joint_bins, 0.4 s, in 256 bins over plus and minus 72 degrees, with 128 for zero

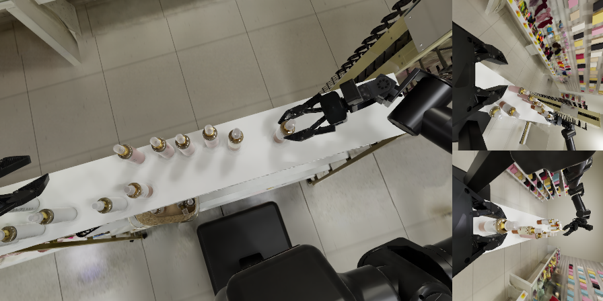R joints 71 -96 -61 -112 -60 -1 60, 374 -183 99, -2 87 -50, 100 2 -1, 41. L joints 68 82 89 -98 53 31 -73, 431 435 203, 43 -66 -61, -84 -55 0, 60. Camera 242 31 794, 17 -5 -98, -29 -96 0

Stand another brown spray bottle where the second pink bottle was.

125 129 126 126 126 133 130 0 128 128 128 128 128 128 128 152
